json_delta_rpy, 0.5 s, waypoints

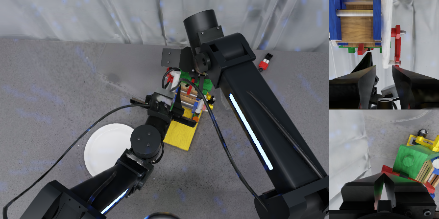R 546 -103 197, 44 -3 -90, -89 14 -44, 0. L 479 -28 195, 92 -38 -10, 39 92 0, 27. Camera 235 0 768, 31 -1 -95, -2 -100 0

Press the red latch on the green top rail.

{"right": {"position": {"x": 0.8, "y": 0.0, "z": -0.8}, "rotation": {"roll": -0.2, "pitch": -0.2, "yaw": -0.4}}, "left": {"position": {"x": -0.7, "y": 0.8, "z": -9.0}, "rotation": {"roll": 0.9, "pitch": 1.1, "yaw": -0.3}, "grip": 0.32}}
